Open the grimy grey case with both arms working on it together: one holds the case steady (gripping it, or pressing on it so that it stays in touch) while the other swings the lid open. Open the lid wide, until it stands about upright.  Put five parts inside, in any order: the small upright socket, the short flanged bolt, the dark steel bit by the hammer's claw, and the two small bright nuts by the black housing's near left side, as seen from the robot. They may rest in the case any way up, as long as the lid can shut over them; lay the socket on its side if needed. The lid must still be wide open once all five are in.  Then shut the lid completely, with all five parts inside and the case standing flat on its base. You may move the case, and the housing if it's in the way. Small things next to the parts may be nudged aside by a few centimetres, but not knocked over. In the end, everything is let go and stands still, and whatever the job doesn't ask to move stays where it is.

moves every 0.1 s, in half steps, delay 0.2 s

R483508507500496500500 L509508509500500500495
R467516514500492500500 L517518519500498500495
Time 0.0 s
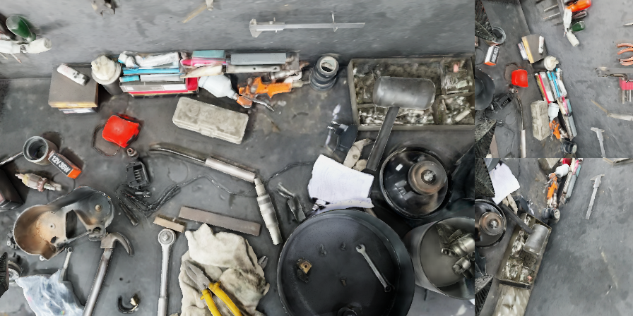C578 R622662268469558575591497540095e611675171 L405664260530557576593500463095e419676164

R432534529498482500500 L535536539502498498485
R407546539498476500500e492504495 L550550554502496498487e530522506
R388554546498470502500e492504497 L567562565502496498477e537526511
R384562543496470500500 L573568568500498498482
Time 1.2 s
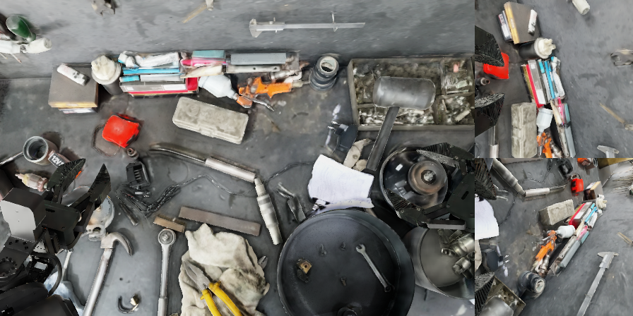C578 R564692292436560548559498581090e610679186 L435698296521554582597501475029e441689172

R384556551498470500500 L597572549502502496484e522504502
R386556554498470498500 L593572539500502498490
R388558554500472498500 L607574522500506496488
R393562558500476500500 L609570512502508498493
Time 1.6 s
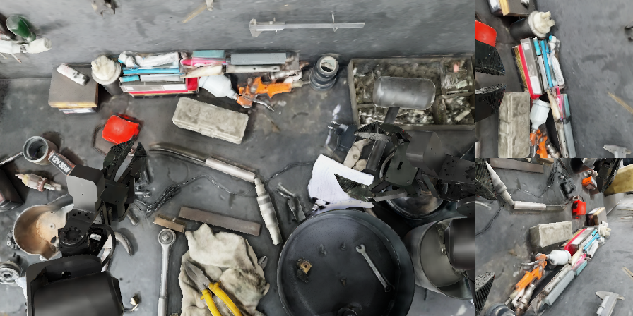C578 R541705301428561531540500592090e608681202 L452711307521552583597501476008e448690174

R397572556500482500500 L611568494502510498500e500492472
R403580557500486500500 L614566482504510496500e484490471
R414584552500492500500 L600562475502510498500
R428584549 L596560475500510498500
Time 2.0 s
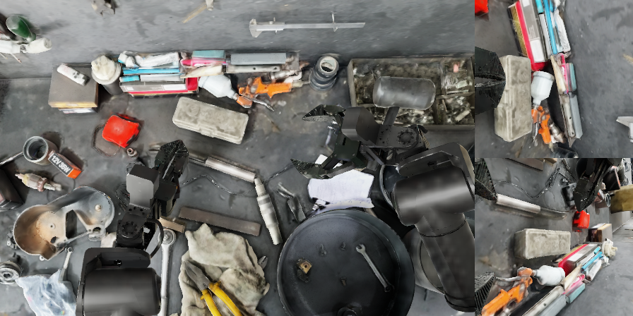C578 R521720312424562521527500596090e599682218 L473723309525548584596501471000e452690171

R449562534 L567538485502508500500e484498499
R464542523 L545528487e470498504
R483516515 L516514495
R492504505e501496510 L510502501
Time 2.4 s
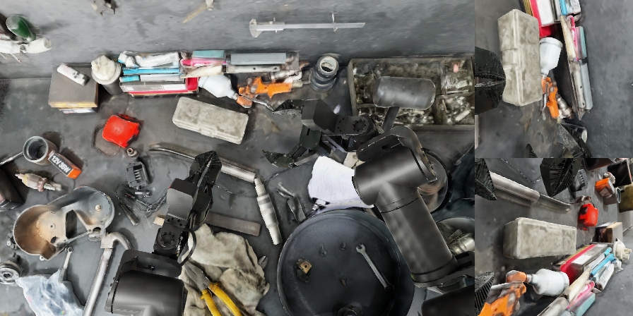C578 R511733319424562521526500597090e590683225 L487731305530547583594500466000e450689169

R500496504
R504500502
hold
hold
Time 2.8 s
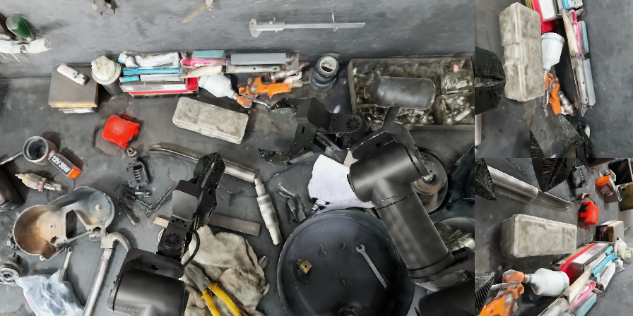C578 R510734320424562521526500597090e589682227 L488732305530547583594500466000e448689169

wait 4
R488514499 L502502502
R474528500500502500500 L502504506
R462536499 L503508512500502498500e468502522
R458538501500502502500 L505508516e460502527
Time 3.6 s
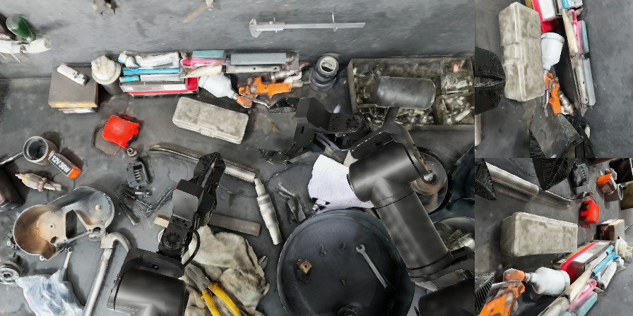C578 R508736320424562521527500596090e588683227 L488732306530547583594501466000e447689170

R459536507 L500512520
R461534507e482490527 L506510523
R465526509e488486529 L506510521e480502529
R475524508 L507508519500502500500e474500530
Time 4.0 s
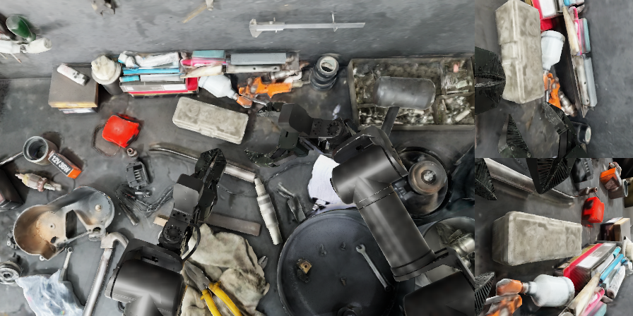C578 R500744321424561522528500596090e582683229 L488735309531547583594500465000e443690175

R485514507498500498466 L503506512
R492504503498500500466 L503502510
R498498504500500500470 L502502504
R498500498500500500484e510494507 L502500502e489498507
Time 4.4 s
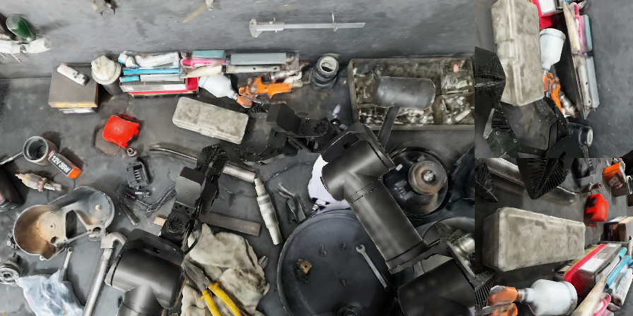C578 R497747323424562522528500596072e581681233 L489736312532547582593500464000e440690179

R498500498500500500484e510496505 Le488498505
R500500498500498498484
hold
hold
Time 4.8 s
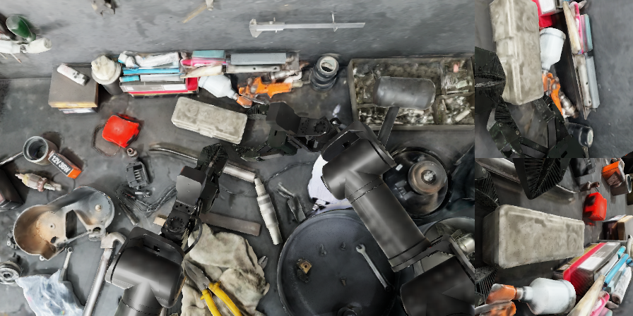C578 R497747323424562522528500596072e581681233 L490736312532547582593500464000e439690180

hold
hold
hold
hold
L501500510
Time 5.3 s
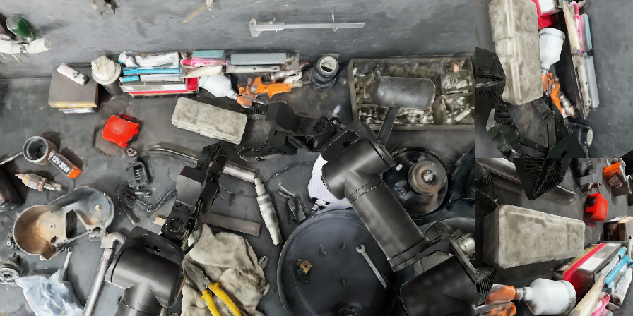C578 R497747323425562522528500596072e581681233 L490736312532547582593500464000e439690180

L503500518
L504498522
L507498519e488500525
L505496512e482498521
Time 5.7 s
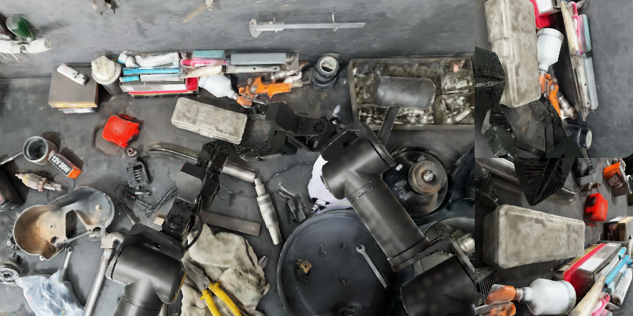C578 R497747323425562522528500596072e581681234 L490736315532547582593500464000e439690182

R496500496 L501492510
R494500494 L501484510
R494500494 L501474510
R494500494 L501464514
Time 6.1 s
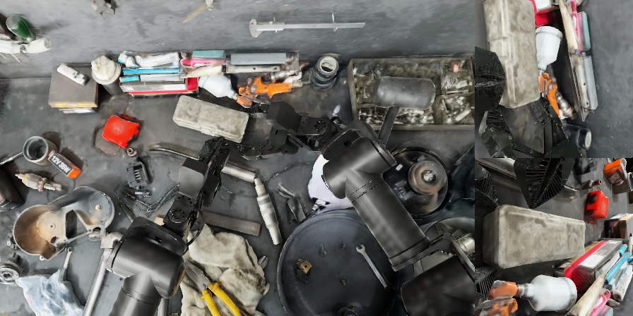C578 R498747324425562523529500596072e582680234 L491736316532548582593500464000e437690185

R494500494 L503458518500500500500e486498525
R493500491 L502460520498500502500e488498531
R493500491 L502458524
R493500491 L501462516
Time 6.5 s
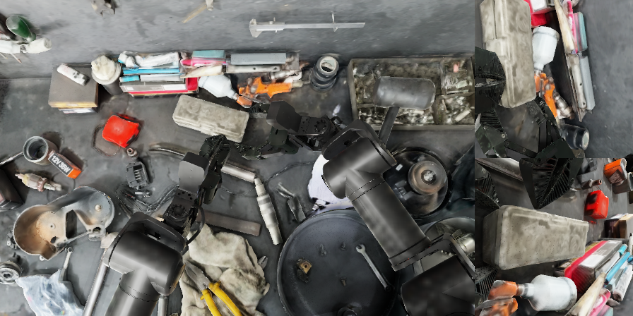C578 R498747324425562523529499596072e582680234 L491732317532551580593499464000e437690187

R491500489 L497470508
R491500491 L495486492
R494500496 L491496481
L490520475
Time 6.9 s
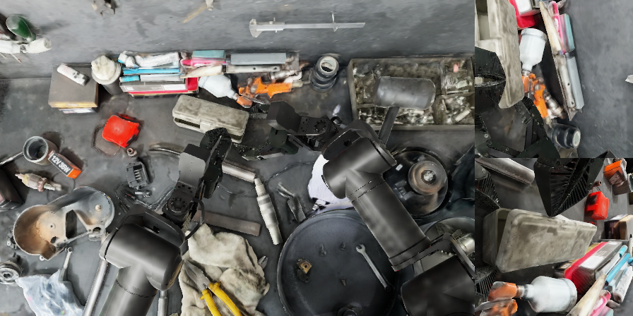C578 R497747323425562522528500596072e582680234 L491726318532549581593500464000e436690189

R504500502 L490536477502500498500e482492473
R504500502 L495542490502500498500e489496485
R504500504 L500542502502500500500
R504500504 L507520517
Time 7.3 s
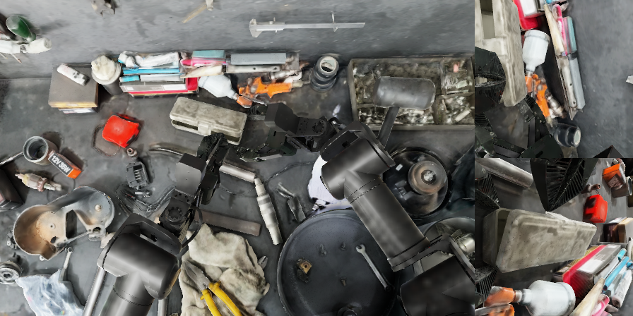C578 R497747322424562521527500596072e581681233 L490731315532547582593500464000e434689186

R504500504 L510506525
R504500504 L508480527496500502500
R504500502 L506470525492500503500
R504500502 L508454533494500504500
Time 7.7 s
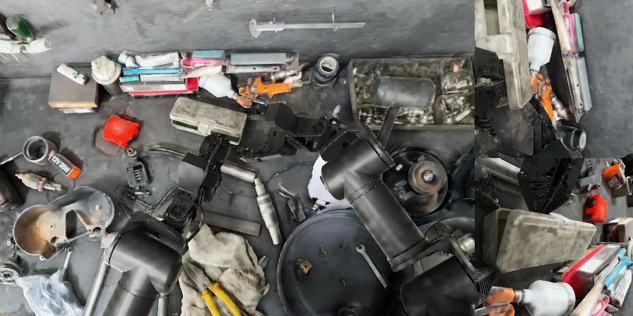C578 R497747322424562521527500596072e581681233 L491734318532549581593500464000e436690190

L507452537492500505500
L509456543488500505500
L508458549488500505500e517492590
L507466547488498505500e514488585
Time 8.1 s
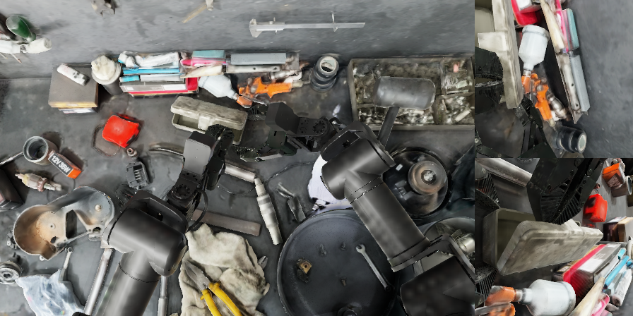C578 R497747322424562522528500596072e581681233 L493728323530558576593499463000e438690200

L505476538489500507500
L506484527496500504500
L505490518
L500500502
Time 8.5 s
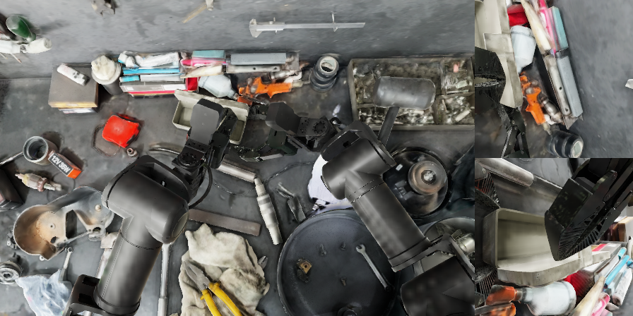C578 R497747322425562522528500596072e582681233 L494723330528564572593500464000e441688212

L497500492e482496499
L497500492e482496499
L494502496
hold
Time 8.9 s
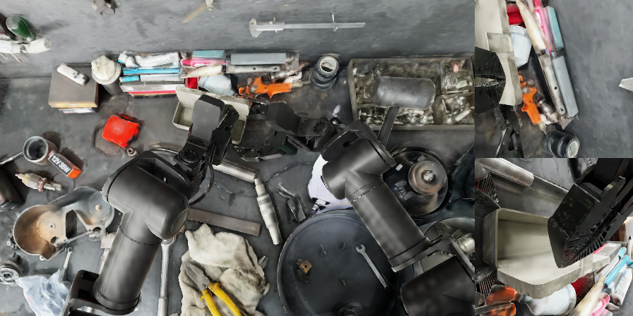C578 R497747322425562522528500596072e582681233 L494724330528564572593500464000e441688214

hold
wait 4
R498500500500500500516 L494498479
R498500500500500500516 L487492463
R512488497500500500514 L467486437494512506500
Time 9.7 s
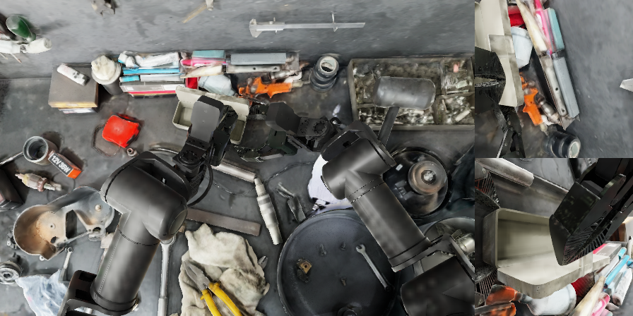C578 R497747322425562522528500596073e582681233 L494723328528564572593500464000e438687212

R527476492500500500507 L450480418491524511500
R543462485e557494486 L430482447486546523500
R552458480e564492481 L430494473478566532500
R566452479 L414488502479572539500
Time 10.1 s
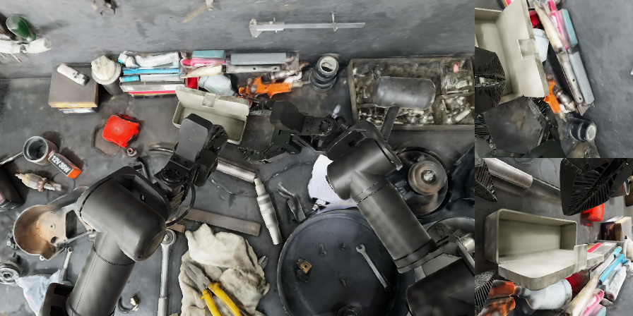C578 R501741321424561522528500596087e587680232 L488722313537572559584501445000e425680213

R570446477 L415486504479574539500
R559456482 L414494500483574543514
R545470487 L416494500487574543506
R521488490 L420498494491576543507
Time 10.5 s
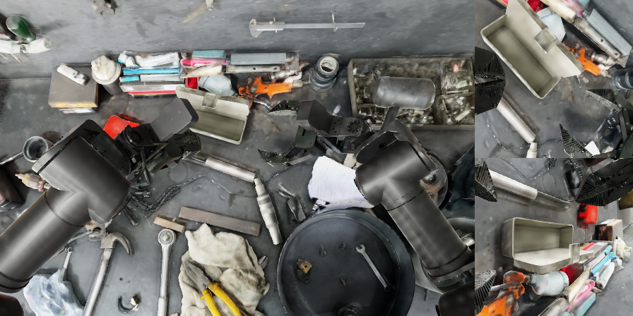C578 R513730318425562522528499596087e598679228 L473721310539589524542506410001e404655229

R508500495 L418500496497574544500
R500504494 L420506492505574544508
R500504494 L424508492511574543508
R500504496 L427510488513574543514
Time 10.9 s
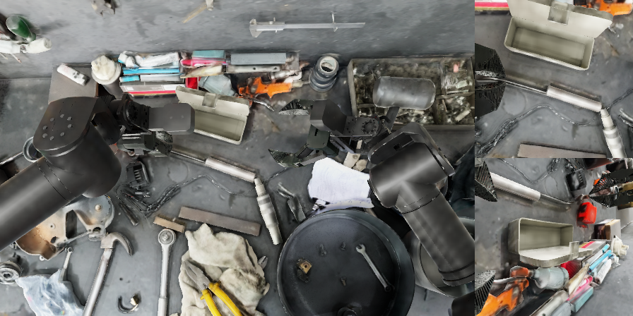C578 R516729318425562522528499596087e601678226 L458722308517598505486508401008e400639236

R500504496 L427510488515574541510e480490476
R500504498 L437508485513568537513e478494472
L443512484512558533509
L463508489508542523508
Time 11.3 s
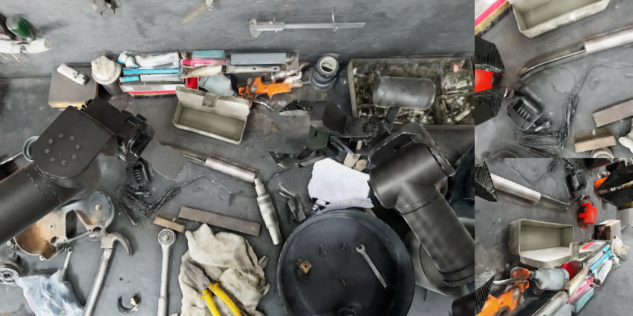C578 R516729317425562522528500596087e601678226 L444724306492599514436506423022e397635233

L474502494505526514505
L490498501504512506500
hold
hold
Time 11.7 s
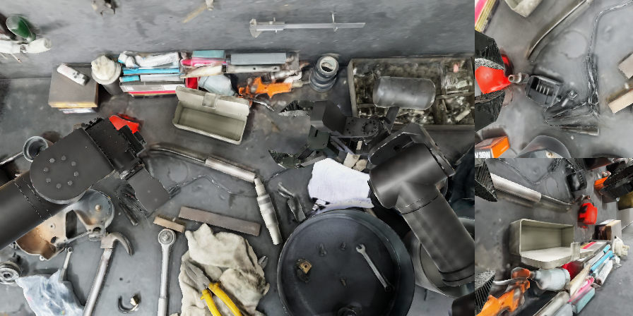C578 R516729317425562522528500596087e601678226 L438725304484597520421500439030e395634230

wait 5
L498520506
L497540512
L495560510
L493566510
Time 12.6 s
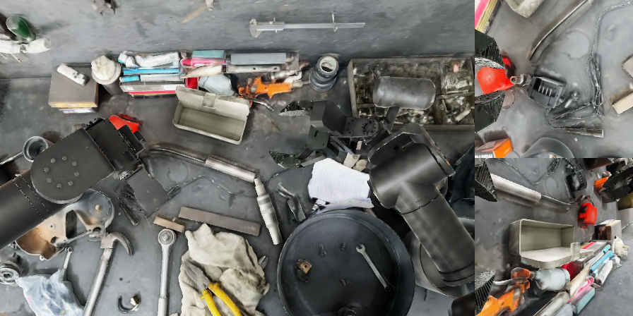C578 R516729317425562522528500596087e601678226 L438728306485596521421501439030e395635231

L491560507
L490552503
L494530500498500502470
L498514496498500502470
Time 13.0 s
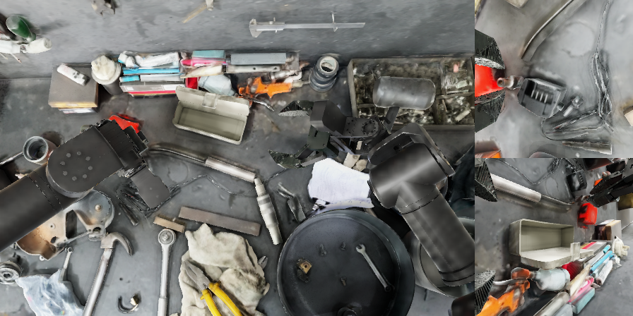C578 R516729317425562522528500596087e601678226 L436739309485596521421501439030e398638233

L502504500500500500479
L500502500500500500486
L500502498500500500486
L498502498498500500486
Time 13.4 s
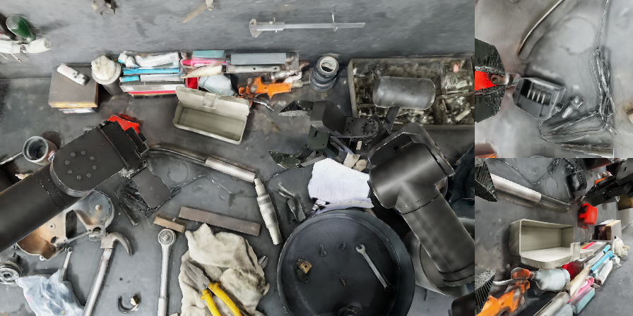C578 R516729317425562522528500596087e601678226 L436740309484596521420500440015e399639234

hold
hold
hold
hold
hold
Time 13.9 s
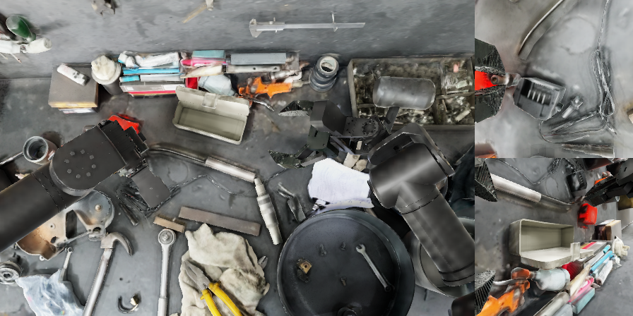C578 R516729317425562522528500596087e601678226 L436740309484597521420500440015e398638234

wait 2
L502486494
L505468490
L517430491502496496490
L526398496502492494490
L553418512498468476490
L576452530493446459490
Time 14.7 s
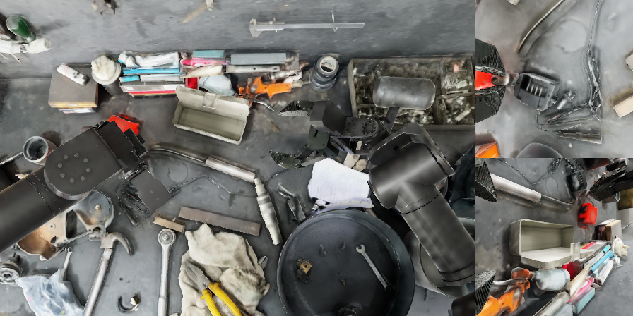C578 R516729317425562522528500596087e601678226 L438730304484597517422499437015e397637233

L582480536491438455490
L580490534489436455490e527542516
L578494532487434455490e527550510
L580496532488434453490
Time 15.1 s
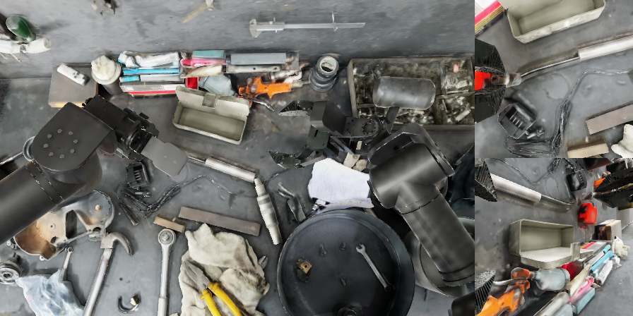C578 R516729317425562522528500596087e601678226 L454724309509599509457512410015e400639235

L580496534488434453490
L578494534488434453490
L578494532488434453490
L578494532488434453490
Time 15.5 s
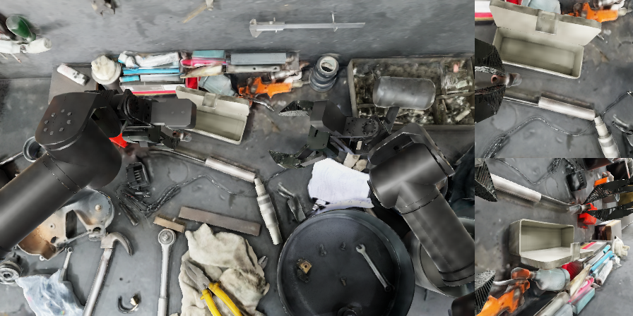C578 R516729317425562522528500596087e601678226 L470724315538592510508508401015e405648236

L570498529489442459490
L562502525489448463490e548578478
L551522520492466473490e548568482
L543542515495480482490
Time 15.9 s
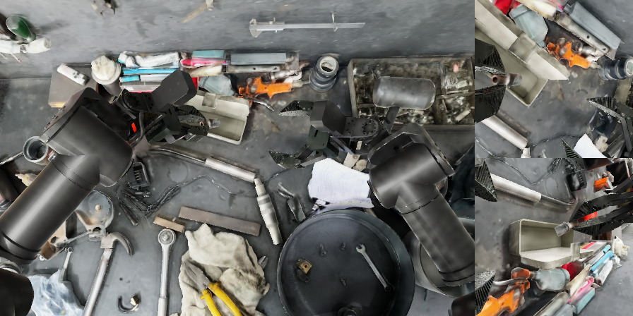C578 R516729317425562522528500596087e601678226 L484724321556580523548492413015e412659235

L527554514499490492490
L525556512
L517548509500498500514
L516540507500500500510
